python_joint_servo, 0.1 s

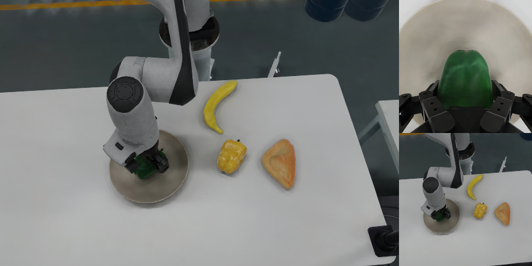R joints -30 31 9 -115 -7 145 -9, 563 -211 36, 0 1 -100, -79 -61 0, 72. Camera 930 -149 859, -46 10 -88, 19 98 1
arm.servo_j([-0.517, 0.535, 0.155, -2.009, -0.124, 2.529, -0.154])
arm.gripper.move(0.072)

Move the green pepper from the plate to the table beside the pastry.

arm.servo_j([-0.511, 0.545, 0.149, -1.996, -0.136, 2.526, -0.144])
arm.gripper.move(0.031)
